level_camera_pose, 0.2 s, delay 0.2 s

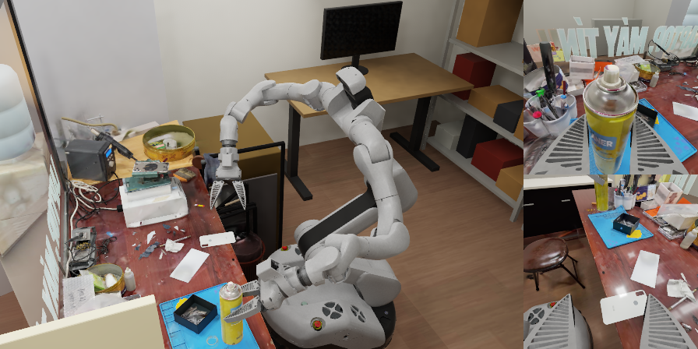R -134 1137 1434, 0 71 -70, -100 0 0, 119. L -92 1076 890, -85 53 0, 0 0 100, 73. Base. Camera 1275, 0 56 83, 100 0 0
R467784608500571430400500500119 L477769473415553500500500600073 B500500500

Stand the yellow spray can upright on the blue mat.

R466784609 L477774472415553500500500600054
